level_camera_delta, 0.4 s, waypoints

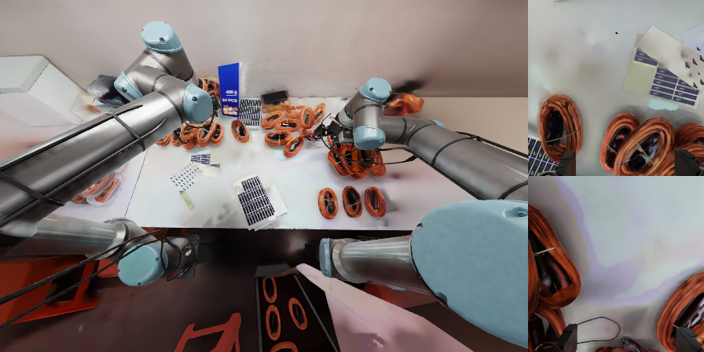R 284 624 438, -12 98 14, -99 -12 5, 88. L -250 516 478, -2 99 13, -94 2 -34, 88. Camera 758, -1 93 38, 100 1 0

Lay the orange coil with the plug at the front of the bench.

R481516673505502505500 L589619582485485497500
